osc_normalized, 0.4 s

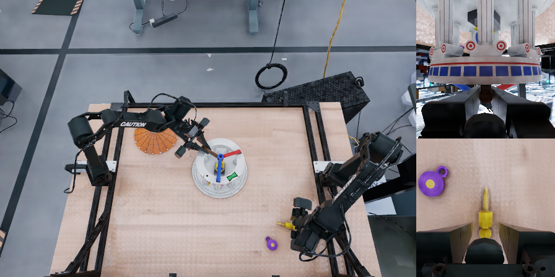R -179 -291 38, 3 17 -99, 98 -19 0, 35. L 81 29 152, -54 -76 -36, 82 -58 1, 13. Camera -265 1 1040, 41 3 -91, 1 -100 -2

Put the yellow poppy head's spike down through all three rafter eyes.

[0.000, 0.008, -0.040, 0.000, 0.000, 0.000, 0.10, 0.000, 0.000, 0.000, 0.000, 0.000, 0.000, 1.00]
